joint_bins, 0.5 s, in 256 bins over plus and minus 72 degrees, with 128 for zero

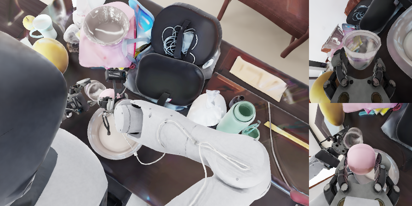R joints -162 68 144 -117 47 23 0, 306 92 172, 17 65 -74, 61 -66 -44, 82. L joints 126 -81 -86 -113 129 2 14, 319 196 102, 94 -26 -20, -33 -68 -65, 80. Camera 151 -205 1007, 27 17 -95, 55 -84 0

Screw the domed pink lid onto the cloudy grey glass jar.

131 137 125 132 139 125 120 89 128 128 130 126 131 128 125 81
